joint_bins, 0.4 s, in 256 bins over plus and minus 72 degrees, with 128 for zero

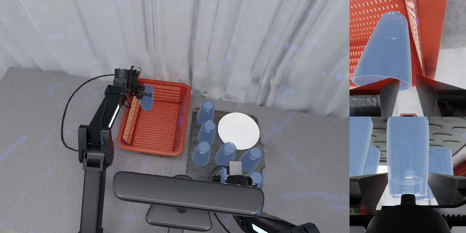R joints 21 83 16 25 12 11, 305 -173 105, 73 7 -68, -9 100 1, 63. L joints 1 147 125 -25 11 9, 649 226 121, 63 -19 -75, 24 97 -4, 23. Camera 2 22 1048, 49 3 -87, 10 -100 2

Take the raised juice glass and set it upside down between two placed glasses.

128 128 128 128 128 128 254 128 128 127 129 128 128 0
